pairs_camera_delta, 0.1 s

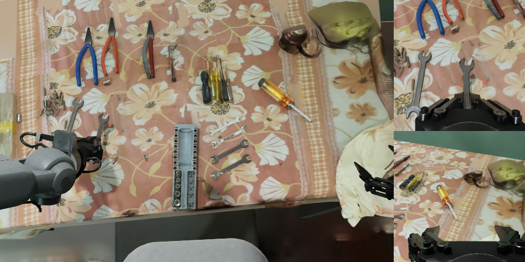R 394 55 1003, -35 -53 77, 90 -42 12, 89. L -253 20 1140, 10 -25 96, 98 20 -5, 11. Camera 1167, 0 -25 -97

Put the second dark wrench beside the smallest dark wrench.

L: position x=+35 y=+8 z=-6 rotation rx=+0.4 ry=+1.2 rz=+4.8 grip=-11
